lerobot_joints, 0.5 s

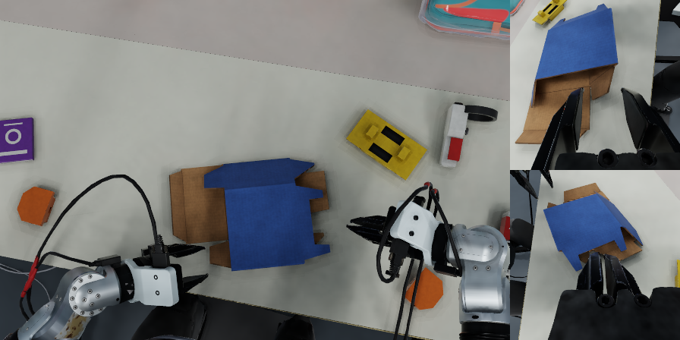R joints -34 -66 28 10 43 1 80, 271 -128 109, 3 86 -51, 100 -4 -2, 4. L joints 28 44 -3 -55 4 18 -39, 162 73 63, 49 -71 -51, -87 -36 -33, 35. Camera 115 -26 899, 24 7 -97, 28 -96 0
{"right_j1.pos": -34.3, "right_j2.pos": -66.3, "right_j3.pos": 28.1, "right_j4.pos": 10.1, "right_j5.pos": 43.3, "right_j6.pos": 0.8, "right_j7.pos": 80.0, "right_grip.pos": 5, "left_j1.pos": 28.0, "left_j2.pos": 44.0, "left_j3.pos": -3.3, "left_j4.pos": -54.9, "left_j5.pos": 4.5, "left_j6.pos": 18.0, "left_j7.pos": -38.7, "left_grip.pos": 43}

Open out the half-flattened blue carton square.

{"right_j1.pos": -34.4, "right_j2.pos": -66.6, "right_j3.pos": 28.3, "right_j4.pos": 10.1, "right_j5.pos": 43.5, "right_j6.pos": 0.8, "right_j7.pos": 80.0, "right_grip.pos": 1, "left_j1.pos": 18.3, "left_j2.pos": 40.0, "left_j3.pos": -16.8, "left_j4.pos": -45.7, "left_j5.pos": 12.5, "left_j6.pos": 18.3, "left_j7.pos": -34.7, "left_grip.pos": 41}
